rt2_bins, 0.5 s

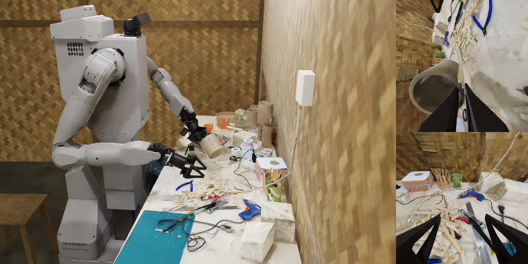R 449 -260 150, 93 -3 -37, -2 -100 4, 89. L 419 93 129, 47 -70 -53, -58 21 -79, 12. Camera 582 -1752 883, -10 93 -34, 99 10 0

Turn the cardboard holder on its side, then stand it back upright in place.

0 128 128 128 128 128 128 3 124 130 120 177 175 134 255
